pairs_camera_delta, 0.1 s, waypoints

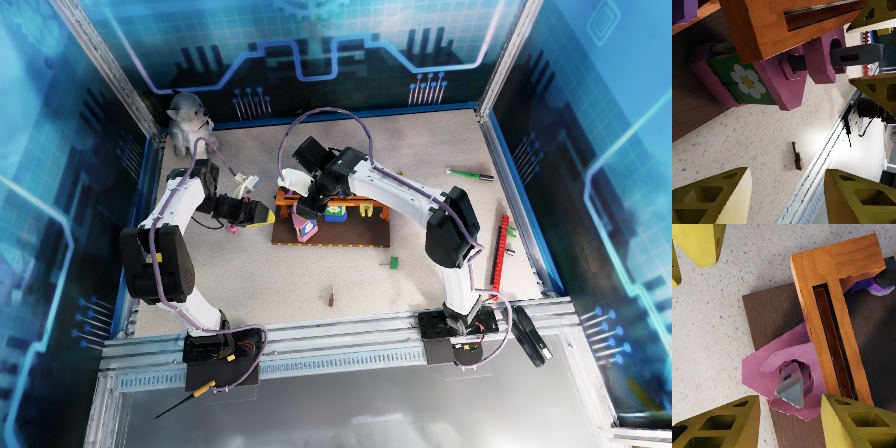R -81 -46 947, -44 32 84, 26 -85 47, 28. L -178 -10 941, 82 27 50, 55 -12 -83, 34. Camera 982, -2 -47 -89

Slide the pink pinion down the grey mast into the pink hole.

R: position x=+31 y=-13 z=-54 rotation rx=-1.3 ry=+1.5 rz=-0.7 grip=+1 | L: position x=-28 y=+6 z=+27 rotation rx=+9.0 ry=-14.5 rz=+2.3 grip=+13
